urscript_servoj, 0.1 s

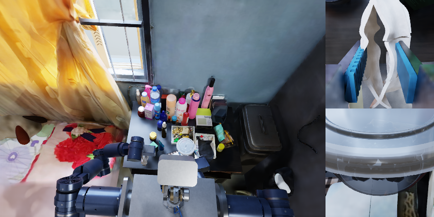R joints 92 -87 14 106 -55 -67 -116, 349 -97 109, 87 29 -40, 32 -95 0, 91. L joints -123 -93 165 -119 -31 125 -91, 312 173 105, 11 -1 -99, -2 -100 0, 24. Camera -103 36 1265, 55 3 -83, 6 -100 1
servoj([1.6023, -1.5110, 0.2413, 1.8462, -0.9601, -1.1764, -2.0281]) # right
rq_move(3) # right
servoj([-2.1478, -1.6238, 2.8847, -2.0772, -0.5335, 2.1761, -1.5916]) # left
rq_move(189) # left

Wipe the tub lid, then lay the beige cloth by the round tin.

servoj([1.6668, -1.6201, 0.3319, 1.7273, -0.9745, -1.2789, -1.9743]) # right
rq_move(114) # right
servoj([-2.0602, -1.6112, 2.8900, -2.0446, -0.4211, 2.1368, -1.5162]) # left
rq_move(255) # left
